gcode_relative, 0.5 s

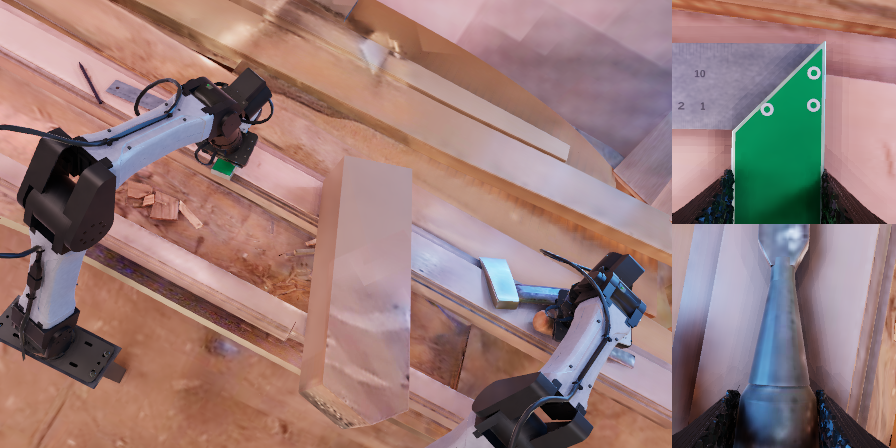R 439 -557 151, 9 -48 -87, -99 -13 -3, 38. L 455 218 110, 31 0 -95, 9 -100 3, 41. Camera -1 -4 932, 46 -4 -89, 41 -88 25

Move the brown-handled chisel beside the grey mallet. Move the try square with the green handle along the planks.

T1 G91 G1 X-1.9 Y6.6 Z-7.8 A1.3 B0.6 C0.7 S0.0
T2 G91 G1 X0.0 Y0.0 Z0.0 A0.0 B0.0 C0.0 S0.0
